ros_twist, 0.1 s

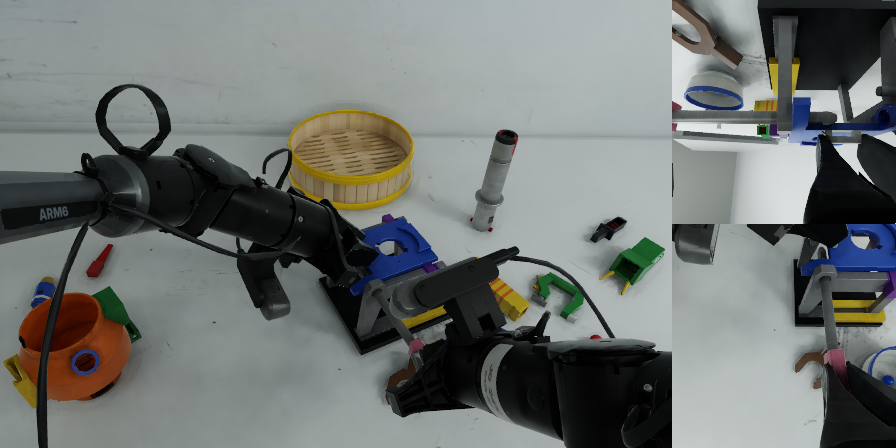R 275 -78 101, 59 27 -76, 44 -90 1, 12. L 413 -14 115, 33 -70 -64, 90 43 0, 27. Camera 14 19 515, 74 -1 -67, 0 -100 1

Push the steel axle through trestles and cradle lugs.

right_twist: {linear: {x: 0.050, y: 0.025, z: 0.005}, angular: {x: 0.00, y: 0.00, z: 0.00}}
right_gripper: {position: 0.008}
left_twist: {linear: {x: 0.000, y: 0.000, z: 0.000}, angular: {x: 0.00, y: 0.00, z: 0.00}}
left_gripper: {position: 0.016}
